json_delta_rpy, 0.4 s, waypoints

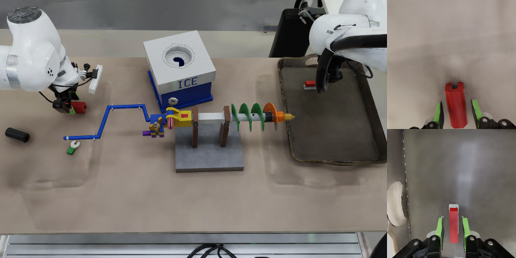R 655 -433 47, 1 -1 -100, -100 -8 -1, 29. L 559 343 35, 2 0 -100, -100 4 -2, 43. Camera -13 -7 858, 51 -2 -86, -1 -100 2

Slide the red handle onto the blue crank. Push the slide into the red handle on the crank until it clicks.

{"right": {"position": {"x": -0.8, "y": 0.3, "z": -18.0}, "rotation": {"roll": 0.7, "pitch": 0.0, "yaw": -0.3}}, "left": {"position": {"x": 0.6, "y": 0.2, "z": -18.3}, "rotation": {"roll": -0.1, "pitch": -0.1, "yaw": 0.0}}}
